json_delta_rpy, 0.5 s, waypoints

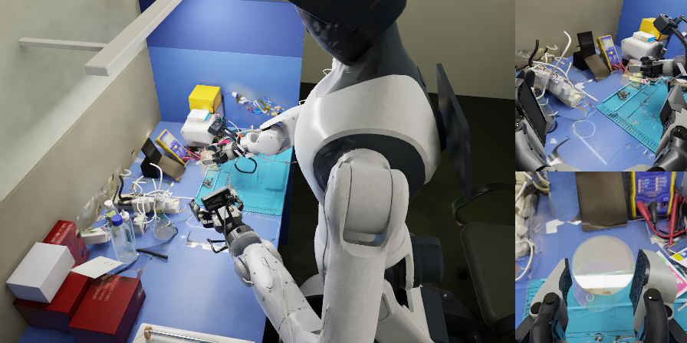R 447 -288 94, 90 0 -43, -7 -99 -15, 58. L 352 1 211, 66 -74 12, -75 -65 14, 104. Camera 98 730 959, 13 -74 -66, -99 -17 0

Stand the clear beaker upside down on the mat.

{"right": {"position": {"x": -71.0, "y": -10.1, "z": -3.9}, "rotation": {"roll": -5.5, "pitch": -0.2, "yaw": 4.4}, "grip": 0.14}, "left": {"position": {"x": -0.2, "y": -0.1, "z": 0.0}}}
